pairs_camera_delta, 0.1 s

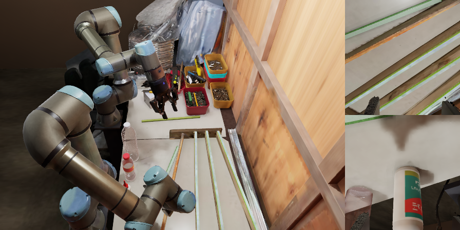R -147 350 1056, -63 18 75, -54 59 -60, 80. L -9 -7 1074, 34 85 39, 68 -51 52, 62. Camera 1115, 1 -71 -71

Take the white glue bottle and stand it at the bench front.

R: position x=+5 y=+0 z=-6 rotation rx=-0.1 ry=+0.0 rz=-0.2 grip=+1 | L: rotation rx=+0.0 ry=+0.1 rz=+0.0 grip=+1
